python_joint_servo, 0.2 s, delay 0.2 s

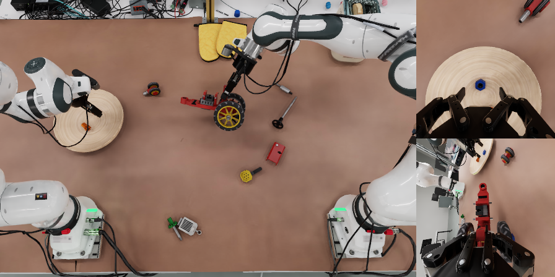R joints -5 48 47 -93 16 116 -41, 434 -41 158, -57 50 -66, 68 -17 -71, 17. L joints 5 8 -6 -153 -12 164 45, 430 525 44, 5 -9 -99, -54 -84 4, 88. Camera -84 15 1045, 36 1 -93, -1 -100 -1
right.servo_j([-0.093, 0.833, 0.815, -1.627, 0.277, 2.018, -0.721])
right.gripper.move(0.017)
left.servo_j([0.092, 0.148, -0.100, -2.664, -0.217, 2.870, 0.780])
left.gripper.move(0.088)

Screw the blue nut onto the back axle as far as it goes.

right.gripper.move(0.000)
left.servo_j([0.082, 0.196, -0.090, -2.638, -0.183, 2.897, 0.759])
